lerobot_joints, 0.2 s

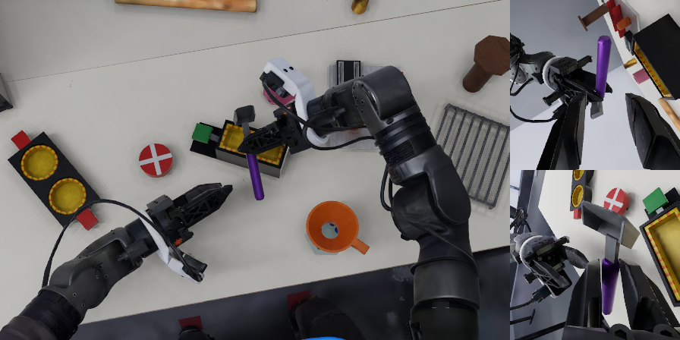R joints -81 -30 35 51 62 79 46, 341 -8 129, 1 83 -56, 42 -52 -75, 13. L joints -52 70 -75 -4 59 -7 37, 290 44 119, 39 -92 -11, 43 28 -86, 34. Camera 77 36 958, 26 -5 -96, -20 -98 0
{"right_j1.pos": -81.0, "right_j2.pos": -30.2, "right_j3.pos": 35.2, "right_j4.pos": 51.4, "right_j5.pos": 61.7, "right_j6.pos": 79.0, "right_j7.pos": 46.2, "right_grip.pos": 16, "left_j1.pos": -52.1, "left_j2.pos": 69.7, "left_j3.pos": -75.3, "left_j4.pos": -4.3, "left_j5.pos": 59.0, "left_j6.pos": -7.5, "left_j7.pos": 36.7, "left_grip.pos": 41}

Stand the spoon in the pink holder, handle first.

{"right_j1.pos": -73.3, "right_j2.pos": -33.9, "right_j3.pos": 23.8, "right_j4.pos": 28.1, "right_j5.pos": 69.5, "right_j6.pos": 83.3, "right_j7.pos": 20.9, "right_grip.pos": 0, "left_j1.pos": -52.0, "left_j2.pos": 70.0, "left_j3.pos": -75.2, "left_j4.pos": -4.3, "left_j5.pos": 59.2, "left_j6.pos": -7.6, "left_j7.pos": 37.1, "left_grip.pos": 41}
